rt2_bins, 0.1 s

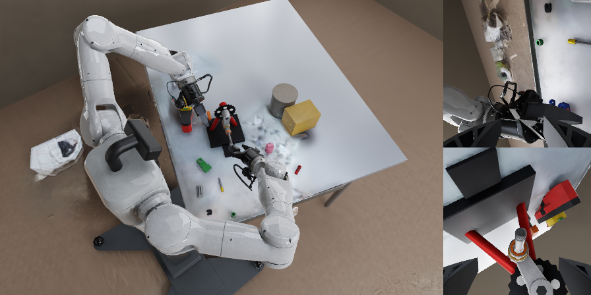R 425 19 139, 9 89 -44, -80 33 50, 66. L 333 114 266, -10 -86 -50, 29 45 -84, 42. Camera -6 -449 1199, 30 41 -86, 81 -59 0

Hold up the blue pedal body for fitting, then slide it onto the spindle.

0 128 124 129 124 126 130 61 128 128 128 128 128 128 133
